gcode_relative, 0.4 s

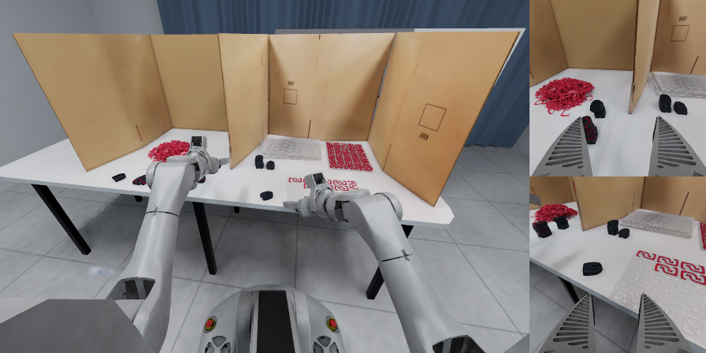R 386 -92 53, 76 27 -59, 34 -94 0, 80. L 521 238 157, 91 2 -41, 2 -100 -1, 118. Base. Camera -238 26 576, 84 0 -55, 0 -100 0

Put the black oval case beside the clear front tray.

T1 G91 G1 X0.0 Y0.0 Z0.0 A0.0 B0.0 C0.0 S81.6
T2 G91 G1 X0.0 Y0.0 Z0.0 A0.0 B0.0 C0.0 S119.1
M100 (base) 18.6 4.8 2.3
